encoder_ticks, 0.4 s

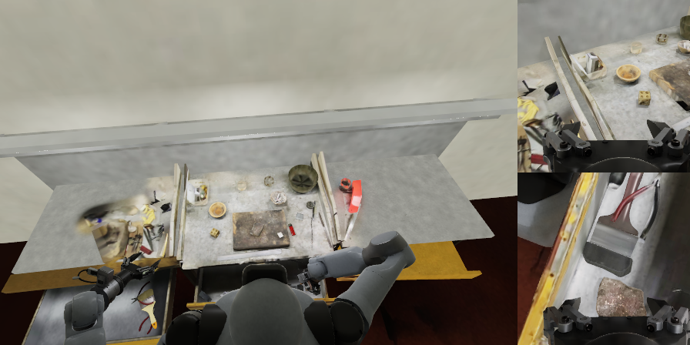R joints -166 -42 72 104 14 -32 -25, 273 -250 -175, 2 1 -100, 93 37 3, 90. L joints 134 -53 -111 -123 -51 34 49, 293 459 258, 75 -28 -60, -36 -93 -1, 90. Camera -89 4 1258, 63 0 -78, -3 -100 -2
163,1566,2864,3228,2204,1685,1763,90,3575,1451,783,651,1470,2432,2607,90

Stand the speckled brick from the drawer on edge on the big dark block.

167,1499,2812,3149,2273,1739,1804,90,3575,1451,783,651,1470,2432,2607,90
